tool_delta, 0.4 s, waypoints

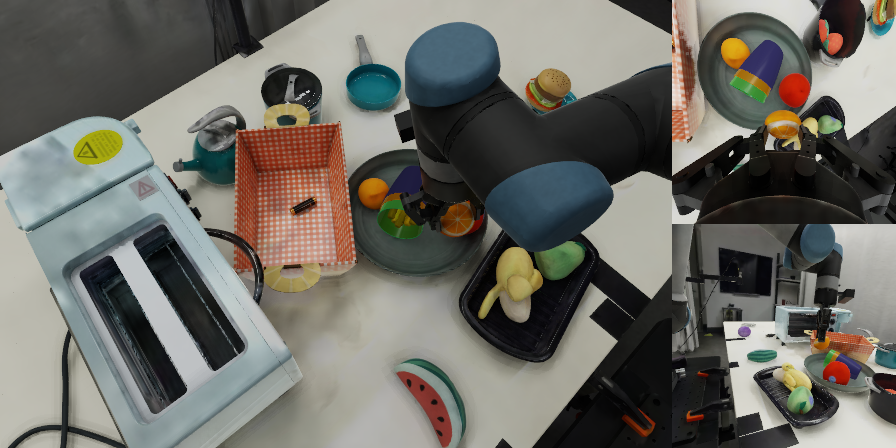R 166 530 288, 26 97 3, 94 -26 21, 46. Camera 677, 0 89 46, 100 0 0

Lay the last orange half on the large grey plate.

R502485558500500499460
